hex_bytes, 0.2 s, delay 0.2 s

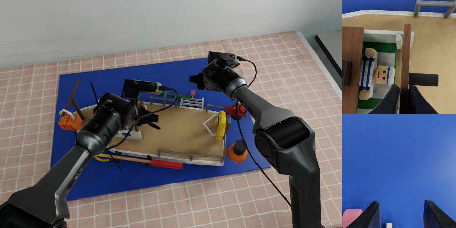R 137 701 568, 7 87 48, 99 0 -15, 35. L -100 629 389, 6 89 46, 99 1 -15, 6. Camera 779, 0 84 54, 100 0 0

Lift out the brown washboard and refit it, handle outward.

800800800800800800A5C7E3803830800800800FFF
